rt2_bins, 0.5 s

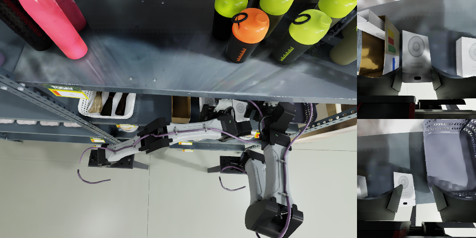R 252 -358 101, 84 -7 -53, -8 -100 1, 87. L 224 -141 67, 81 16 -56, 5 -98 -20, 74. Camera -59 -11 831, 31 1 -95, 5 -100 0

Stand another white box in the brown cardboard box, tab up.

0 128 128 128 128 128 128 0 128 137 150 180 149 90 160
